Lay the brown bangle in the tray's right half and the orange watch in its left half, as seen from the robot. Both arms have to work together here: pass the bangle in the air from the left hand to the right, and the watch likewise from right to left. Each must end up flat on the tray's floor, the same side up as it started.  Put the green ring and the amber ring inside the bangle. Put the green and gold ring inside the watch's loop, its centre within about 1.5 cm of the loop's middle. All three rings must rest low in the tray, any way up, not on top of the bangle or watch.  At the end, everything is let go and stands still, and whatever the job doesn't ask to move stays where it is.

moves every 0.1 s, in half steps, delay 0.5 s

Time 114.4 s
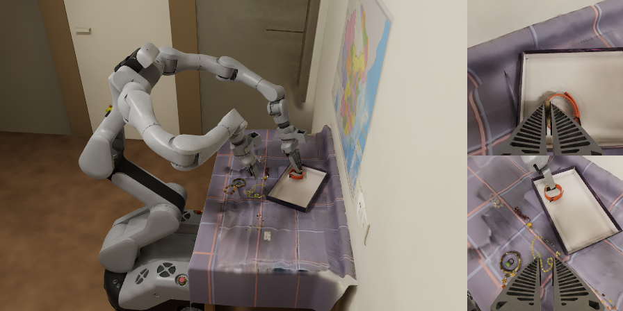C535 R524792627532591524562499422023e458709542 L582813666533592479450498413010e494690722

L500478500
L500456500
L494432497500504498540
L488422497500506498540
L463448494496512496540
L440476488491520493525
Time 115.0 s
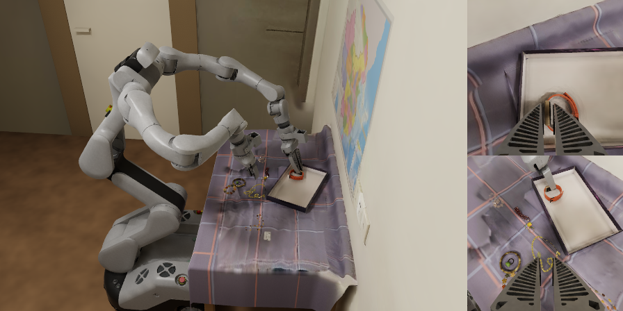C535 R524792627532591524562499422023e458709542 L582812666533592479450498413019e494689723

L447494496493514495513
L447500496494514497500e468520560
L438502488491520495500e461522565
L417516491492522497500
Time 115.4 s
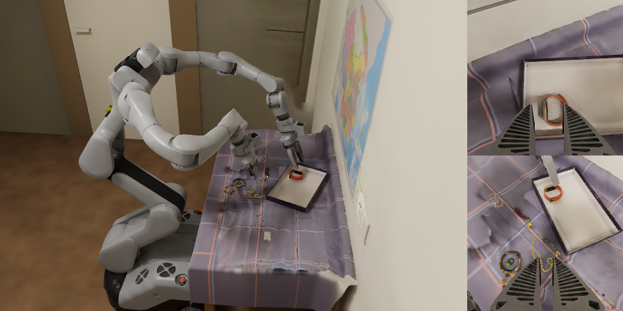C535 R524792627532591524562499422023e458709542 L580801665533591477447498415061e493685728

L449508495494514497500
L451504495494514497500
L438502488491518493500
L426506488489522493500
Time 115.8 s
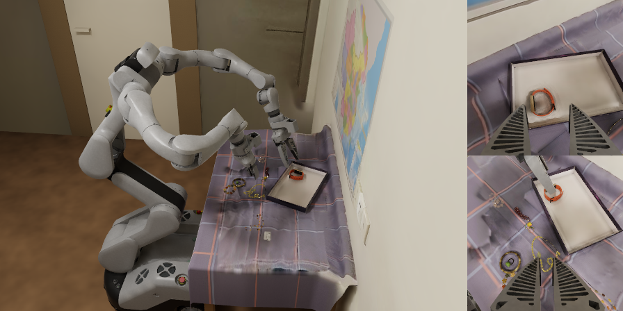C535 R524792627532591524562499422023e458709542 L570798662534588468437496422079e487686741

L451506495494514497500
L451504495494512497500
L436502487491518495500
L424506486491522495500
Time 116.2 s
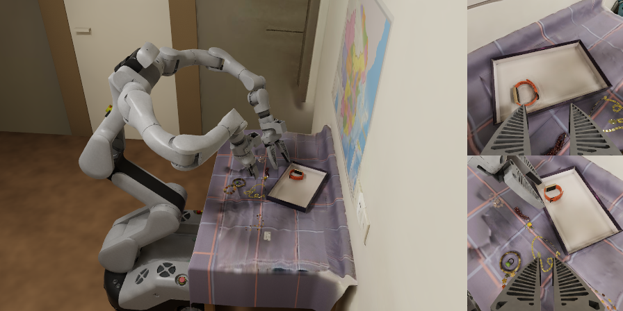C535 R524792627532591524562499422023e458709542 L558799660532585459427494431079e480688751

L453502493494514497500
L451502491494512497500e468512523
L436502487491518493500e461514526
L416514487490522497500
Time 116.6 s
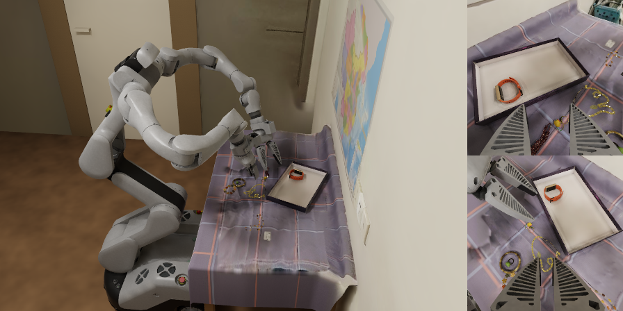C535 R524792627532591524562499422023e458709542 L546800657530581450419494441079e473689758

L449508493494514499500
L453502493494512497500
L436500487491518493500
L426504486491520495500
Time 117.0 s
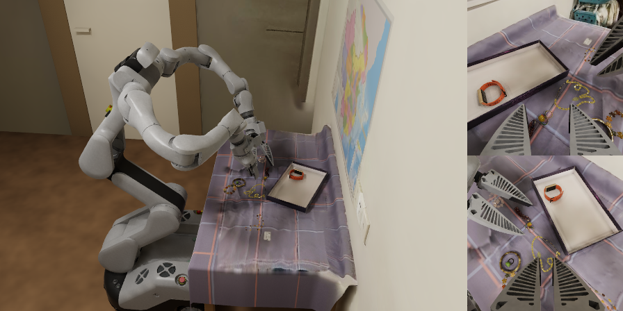C535 R524792627532591524562499422023e458709542 L535800654527577442412495452079e467690763

L451502491494514497500
L463510492494510497500
L463516492494510497500
L461518494496510498500
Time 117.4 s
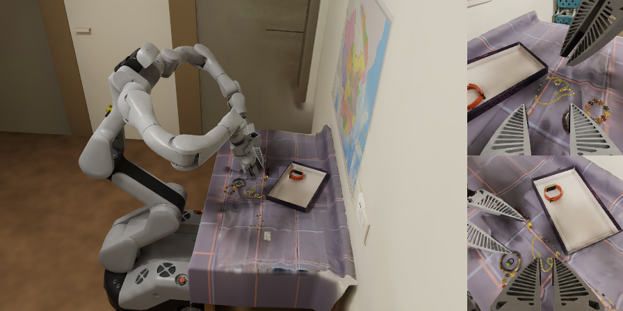C535 R524792627532591524562499422023e458709542 L523801652522573435407496464079e461691767

L472514497498508498500
L482510498
L492512499498502500500
L498516500
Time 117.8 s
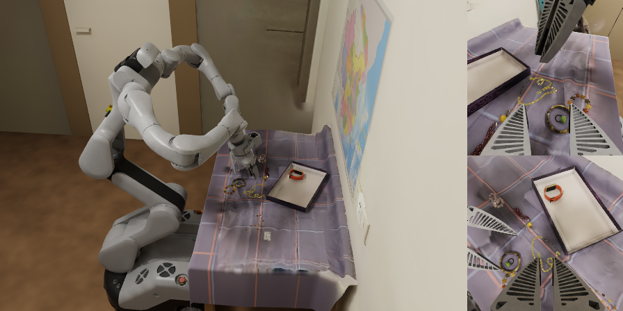C535 R524792627532591524562499422023e458709542 L513803650517569429403497474079e457692769

L498514500
L498512498
L498512500
L500512500
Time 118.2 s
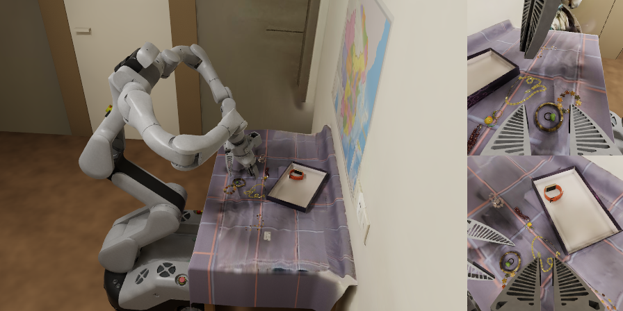C535 R524792627532591524562499422023e458709542 L508806649514567427402498479079e457694769

L500510500500502498500
L500506500
hold
hold
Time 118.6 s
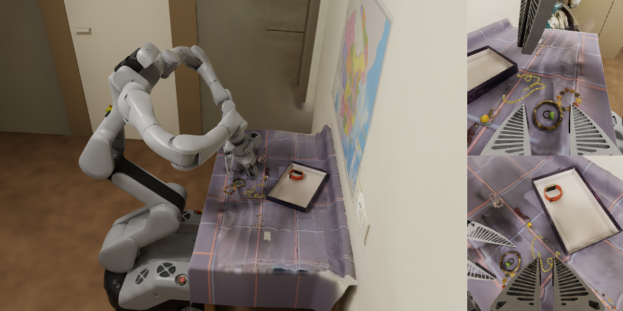C535 R524792627532591524562499422023e458709542 L507808649514567427402497479079e457695768

hold
hold
L500508496
L499514494
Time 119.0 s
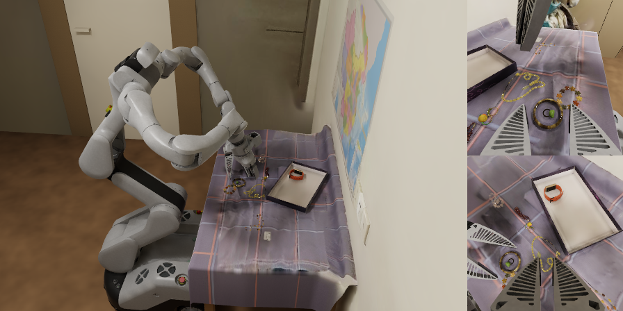C535 R524792627532591524562499422023e458709542 L507810649514567427402498480079e458697768

L502514496
L502512496
L502508498
L500508498
L502510500
L502510500
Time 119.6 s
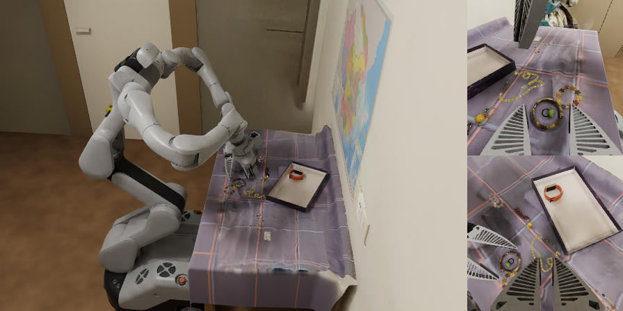C535 R524792627532591524562499422023e458709542 L507812648513567427402498481079e458698767

L502508500
L502504500500498500474
L502502502500498500474
L500500500500500500490
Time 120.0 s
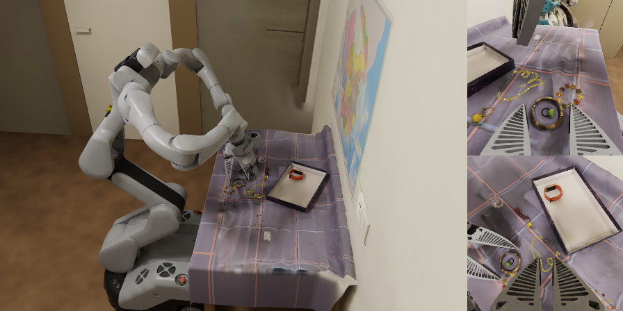C535 R524792627532591524562499422023e458709542 L507814648513567427402498481079e459699767

L500500500500500500494
L500500500500500500494
L500500500500500500494
L500500500500500500504
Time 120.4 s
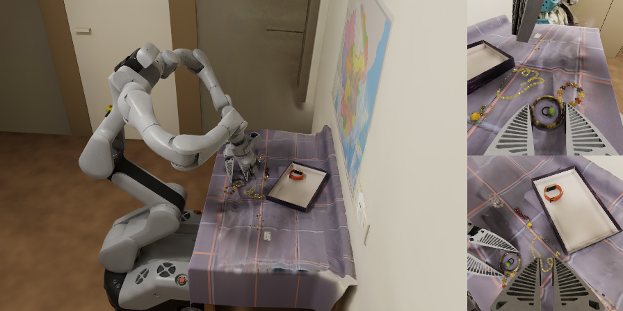C535 R524792627532591524562499422023e458709542 L507815648514567427402498480062e459700766

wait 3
L500480500
L502462500
L513444495500492500500
L525436491500486500500
R509504507e508488501 L539456486502478500500
R518510514e515490510 L550476481502470498500
R537506524 L546486475500470500500
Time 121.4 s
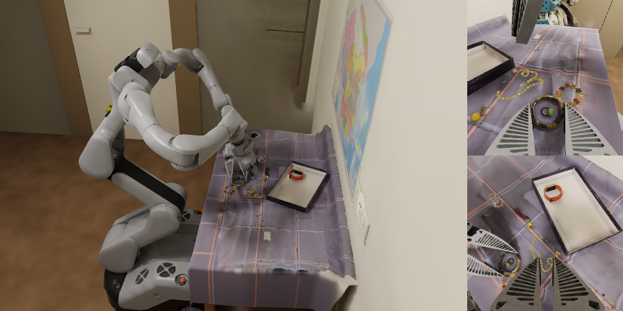C535 R524792627532591524562499422023e458709542 L507813648513567427402498480060e459699767

R533512529 L540490476500474500500
R523512524 L528492481500480500500
R512510519 L520492482500484500500
R508510515 L518496484500486500500
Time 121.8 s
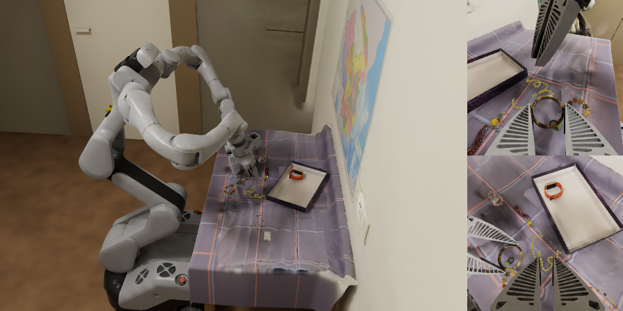C535 R525793627532592524562499421023e459708542 L514804646523567430406498467060e458695768

R503508512 L514496484500490500500
R501508510 L511496489500492500500e503518494
R501508510 L511498493500492500500e501518494
R499508508 L493510495500494504500
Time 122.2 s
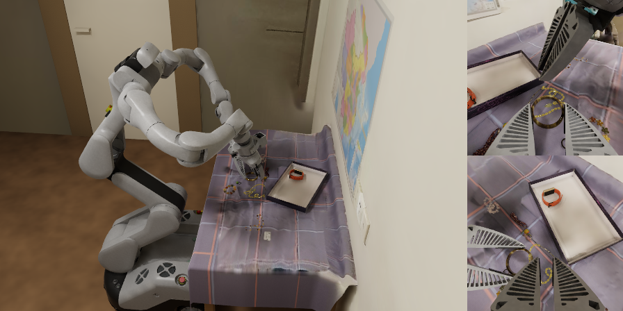C535 R531795630533591524561499421023e463708546 L522802642536567435414498450060e462697765

R497506506 L499504494
R494506505 L508498495500496500500
R494506505 L512498497502492500500
R494506505e502492498 L510498495502494500500
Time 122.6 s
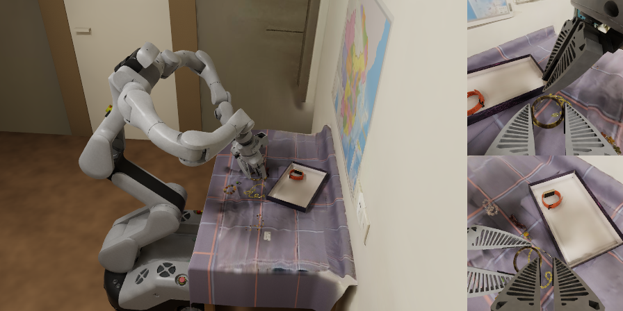C535 R533795632533591524561499421023e464709548 L527800640542566438418499443060e464700764

R494506505e502492498 L504498496
R507492505
R502496504
hold
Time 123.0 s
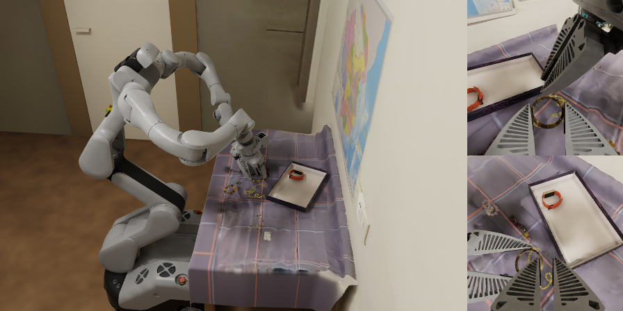C535 R533796632533591524562499421023e464709548 L528801639544567440421498439060e464702763

hold
hold
hold
hold
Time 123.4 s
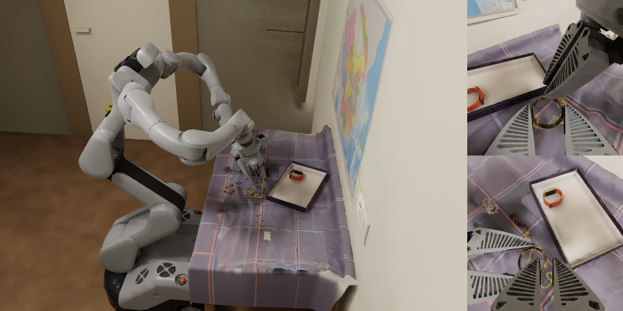C535 R532797632532592524562499421023e465708548 L528801638545567441421498438060e465702762

hold
hold
R500512502
R502520504
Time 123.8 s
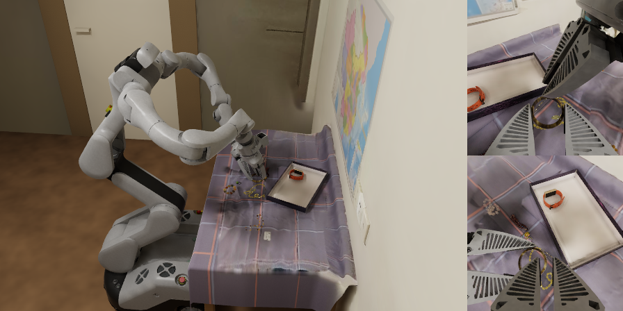C535 R532796632532591524562499421023e465708548 L528801639545567441421498438060e465702762

R500524504
R498522502
R496518500
R494516501
R494516501
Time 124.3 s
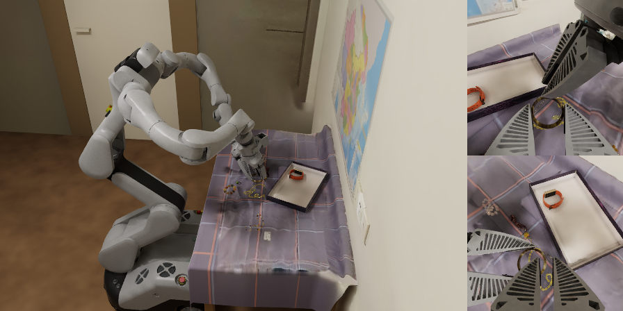C535 R533797633533591524562498422023e465708548 L528801639545567441421498438060e465702762

R494518501
R496518500
R496512500
R496508500500500500477
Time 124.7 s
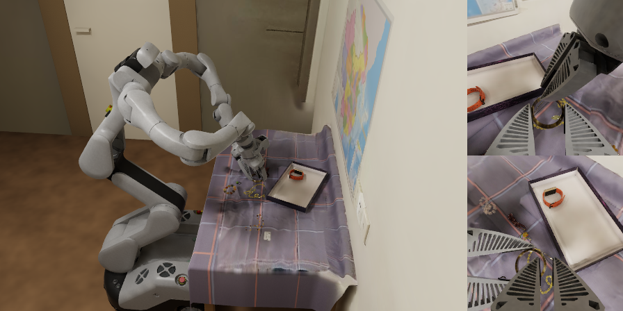C535 R534800633533591524562499422023e465710549 L528801639545567441421498438060e465702762

R496506498500500500477
R496506496500500500494
R496506496500500500494
R495504494500500502494
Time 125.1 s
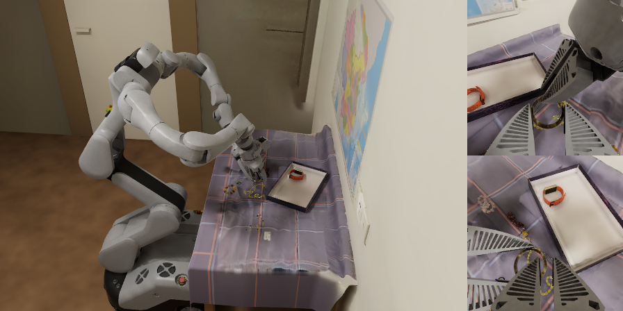C535 R534802633533591524562499422023e464711549 L528801639545567441421498438060e465702762

R497504494
R497504494
R498502496
R500502496
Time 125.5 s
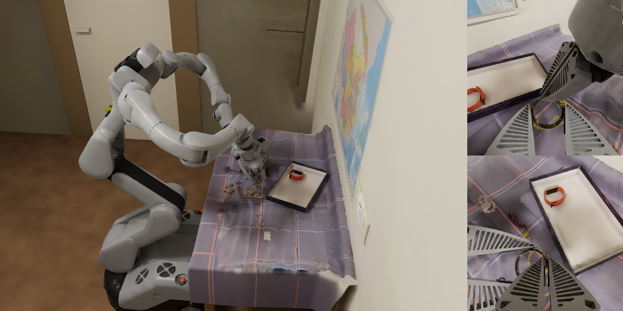C535 R534803634533591525563498422006e464711549 L529801639545567441421498438060e465702762

R500502496
hold
hold
hold
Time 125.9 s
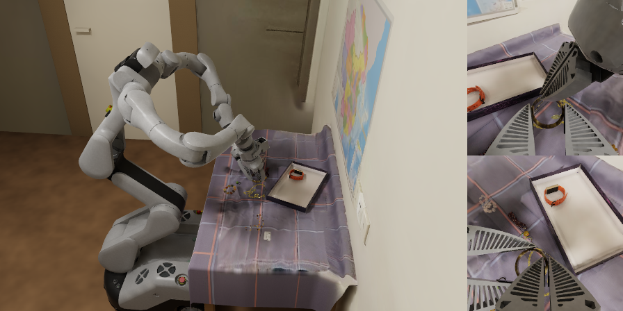C535 R533803634533591525562499422006e464711549 L528801639545567441421498438060e465702762

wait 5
L500498500498498500524
L500498500498498500524
L494504499500500502514
L494504499
L494504499
L496502500
hold
L489488511
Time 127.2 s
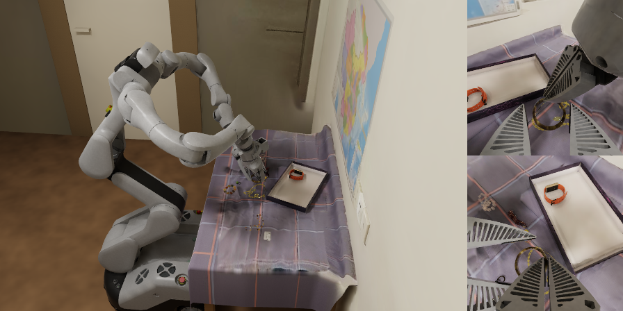C535 R533803633532591525563499422005e464711549 L529800639546566441422498437081e465702762

L480474522
L476464535502498502460
L472460541504496504460
R521498494500508500496 L479476530507490509465
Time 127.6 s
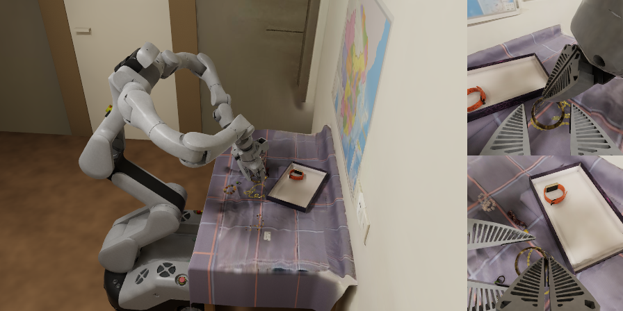C535 R533803633532591525563499422005e464711549 L529801639545567441422498437082e465702762

R541498488500516500496 L486494518512484515489
R555494490500520500496 L490500503512486515495
R567492489502522498496 L491500495510488515500
R573488490502522498496 L496502498510486515500
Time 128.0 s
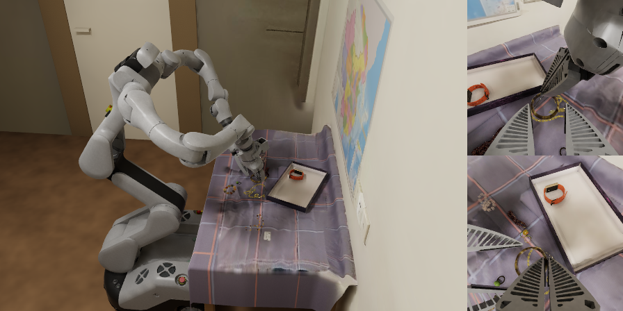C535 R533803633532591525563499422005e464711549 L524796643544568442422497437050e462698765

R569490489502522500496 L498502498509486513500
R571488490502522500496 L498502496509486513500
R569490491500522500496 L496504496510488515500
R558508496500518498496e517514542 L494506499512484519500
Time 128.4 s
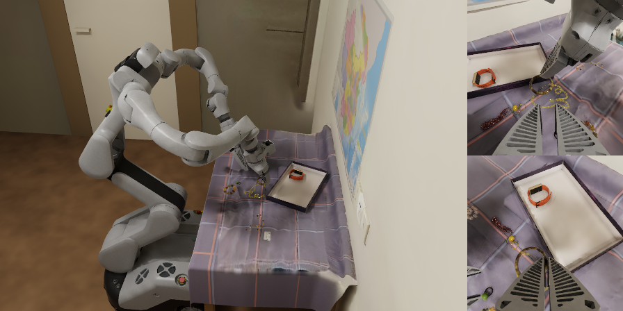C535 R541804629535592520553498415005e466711552 L519795647542577452430493429026e464695764

R545528503502512498496e508524539 L492508501514480521500
R517552504500506500496 L493506495514478523500
R501552510 L523482493514476517500e575374412
R495544511 L539470490513476511500
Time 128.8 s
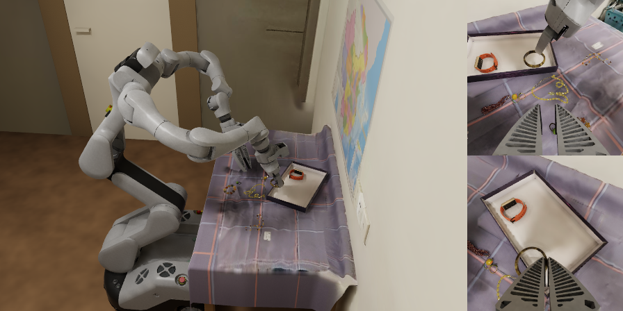C535 R555804624537592514537499407005e470712558 L517797647537585462439491421026e472696758

R495534511 L525480491513478513500
R497516510 L506496495516480518500e533432412
R495506509 L504500496516478520500e527442411
R497502506 L509500493514482515500
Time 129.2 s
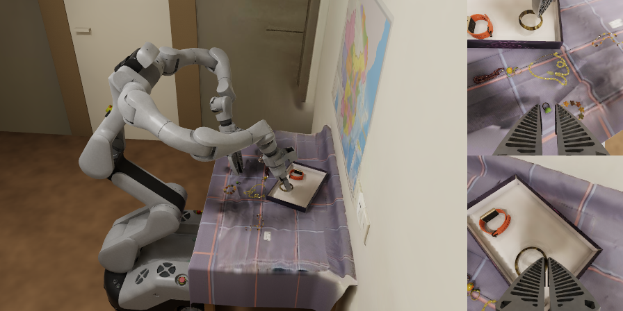C535 R564810622540591510529498404005e471715564 L508803649521595477453489412026e483687746

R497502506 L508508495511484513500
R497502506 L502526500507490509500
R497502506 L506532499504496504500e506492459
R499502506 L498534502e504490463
